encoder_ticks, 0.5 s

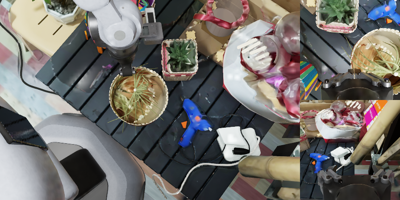R joints -118 52 43 113 31 -6 -12, 287 -332 198, 76 20 -62, 26 -96 0, 90. L joints -24 -63 108 -99 -131 24 -31, 325 100 123, -5 -9 -99, -51 -85 10, 3. Camera 204 -145 1115, 12 15 -98, 78 -62 0
702,2637,2532,3337,2395,1977,1911,90,1777,1330,3282,925,552,2324,1700,3

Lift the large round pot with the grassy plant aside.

702,2637,2532,3337,2395,1977,1911,90,1747,1342,3279,897,537,2337,1690,0
